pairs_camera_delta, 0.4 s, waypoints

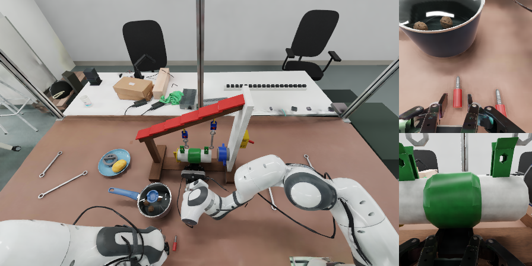R -28 192 961, 4 -57 82, 100 6 -2, 41. L -196 521 744, 1 17 99, 100 0 -1, 36. Camera 930, 0 -63 -78

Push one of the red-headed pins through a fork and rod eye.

R: position x=+24 y=+3 z=+3 rotation rx=-1.2 ry=-1.0 rz=+0.1 grip=-40 | L: position x=-1 y=+2 z=+2 rotation rx=-0.1 ry=-0.3 rz=+0.5 grip=-1
